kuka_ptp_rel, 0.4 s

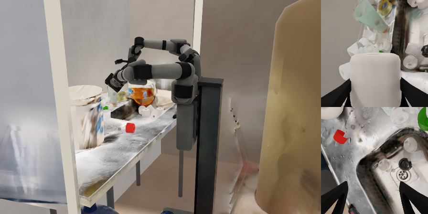R joints -87 62 -60 -92 51 67 -75, 467 -210 240, -2 56 -83, 68 -60 -42, 69. L joints -94 52 -85 -113 45 4 -14, 495 -37 236, 45 -73 -50, -80 -8 -60, 48. Torso joints 609. Base. Camera -337 1697 796, 28 -90 -34, -96 -30 0

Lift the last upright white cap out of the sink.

R: PTP_REL {A1 -0.89, A2 1.43, A3 -2.65, A4 -0.37, A5 -9.96, A6 -6.11, A7 -6.62}
R: GRIP(70.4)
L: PTP_REL {A1 -5.28, A2 3.56, A3 1.84, A4 1.21, A5 2.95, A6 3.87, A7 -8.99}
L: GRIP(31.9)
